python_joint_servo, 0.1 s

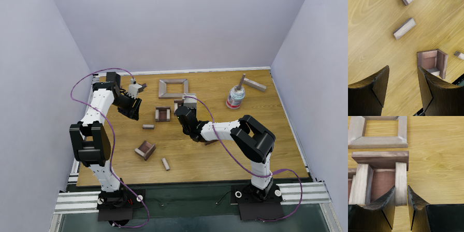R joints 49 111 62 23 48 20, 408 -20 104, 95 -4 -31, -4 -100 0, 16. L joints -2 103 89 -61 27 34, 361 243 143, 21 -46 -86, -64 -73 23, 44. Camera -171 49 970, 53 0 -85, -4 -100 -2
right.servo_j([0.853, 1.936, 1.082, 0.396, 0.829, 0.357])
right.gripper.move(0.016)
left.servo_j([-0.036, 1.800, 1.548, -1.071, 0.463, 0.597])
left.gripper.move(0.044)

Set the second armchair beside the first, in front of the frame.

right.servo_j([0.841, 2.010, 1.041, 0.508, 0.811, 0.339])
right.gripper.move(0.011)
left.servo_j([-0.061, 1.846, 1.533, -1.051, 0.500, 0.885])
